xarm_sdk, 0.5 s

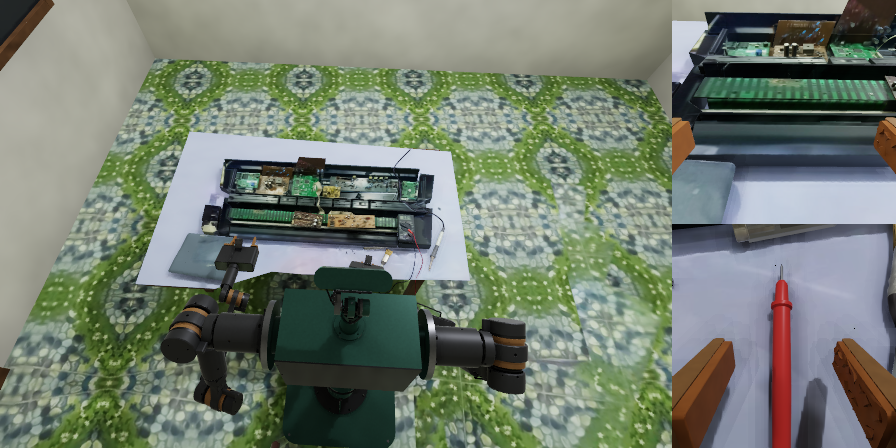R 413 -85 28, 64 -9 -77, -15 -99 0, 40. L 434 418 158, 94 -1 -34, -1 -100 2, 72. Camera -181 20 1418, 49 3 -87, 6 -100 1
right.set_servo_cartesian([412.8, -85.5, 28.0, -179.9, -40.0, -8.5])
right.set_gripper_position(468)
left.set_servo_cartesian([434.4, 418.2, 158.2, 176.5, -70.1, 3.0])
left.set_gripper_position(850)

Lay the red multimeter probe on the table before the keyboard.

right.set_servo_cartesian([411.9, -84.6, 23.5, -180.0, -39.9, -8.5])
right.set_gripper_position(319)
left.set_servo_cartesian([434.2, 418.3, 158.1, 176.5, -70.0, 3.0])
